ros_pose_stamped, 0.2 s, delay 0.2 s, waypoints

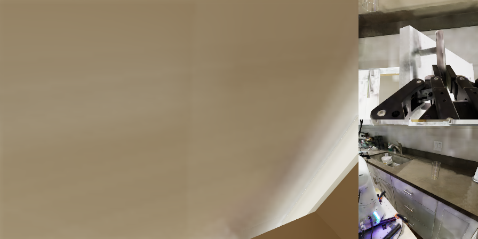R 229 220 512, 84 -3 -54, 4 100 1, 13. Camera 294 -947 997, 14 81 -58, 99 -17 0
pose: {position: {x: 0.2286, y: 0.2201, z: 0.5123}, orientation: {x: 0.021, y: 0.878, z: -0.008, w: 0.478}}
gripper: {position: 0.0132}

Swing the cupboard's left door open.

pose: {position: {x: 0.2109, y: 0.2493, z: 0.5127}, orientation: {x: 0.015, y: 0.887, z: -0.008, w: 0.462}}
gripper: {position: 0.0000}
